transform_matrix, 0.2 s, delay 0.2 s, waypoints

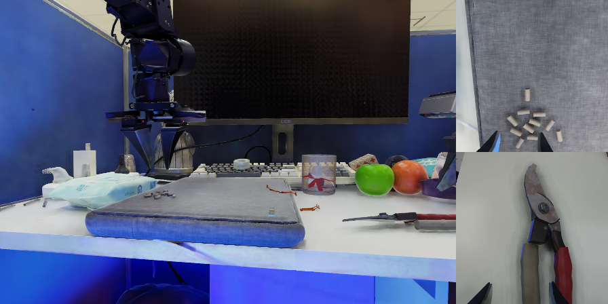R 349 -315 60, 7 63 -77, 100 -6 4, 37. L 452 107 88, 19 -3 -98, -17 -99 -1, 28. Camera -35 -12 121, 100 1 -3, 1 -100 0
right matrix: 0.021 0.998 0.065 0.349 0.774 -0.057 0.631 -0.315 0.633 0.037 -0.773 0.060; gripper: 0.037
left matrix: 0.967 -0.172 0.186 0.452 -0.170 -0.985 -0.027 0.107 0.188 -0.005 -0.982 0.088; gripper: 0.028

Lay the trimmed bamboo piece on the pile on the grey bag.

right matrix: 0.013 0.999 0.050 0.333 0.778 -0.042 0.627 -0.332 0.628 0.031 -0.778 0.099; gripper: 0.050
left matrix: 0.966 -0.175 0.190 0.439 -0.172 -0.985 -0.032 0.128 0.192 -0.002 -0.981 0.130; gripper: 0.050
